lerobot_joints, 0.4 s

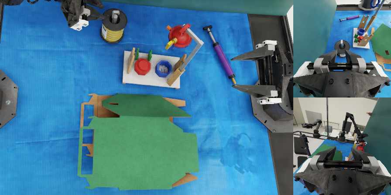R joints 1 -52 67 1 -14 -11, -2 -175 310, -1 100 -2, 99 1 17, 56. L joints 56 3 42 -87 41 124, 254 141 135, 7 -83 -55, -100 -6 -3, 25. Camera -249 189 892, 29 -22 -93, -5 -98 21
{"right_j1.pos": 0.8, "right_j2.pos": -51.8, "right_j3.pos": 67.0, "right_j4.pos": 1.1, "right_j5.pos": -13.8, "right_j6.pos": -10.9, "right_grip.pos": 100, "left_j1.pos": 56.5, "left_j2.pos": 2.8, "left_j3.pos": 42.0, "left_j4.pos": -87.4, "left_j5.pos": 40.7, "left_j6.pos": 123.9, "left_grip.pos": 45}

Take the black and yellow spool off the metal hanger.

{"right_j1.pos": 0.8, "right_j2.pos": -51.8, "right_j3.pos": 67.0, "right_j4.pos": 1.1, "right_j5.pos": -13.8, "right_j6.pos": -10.9, "right_grip.pos": 100, "left_j1.pos": 44.9, "left_j2.pos": -6.0, "left_j3.pos": 45.2, "left_j4.pos": -56.5, "left_j5.pos": 14.9, "left_j6.pos": 116.6, "left_grip.pos": 46}
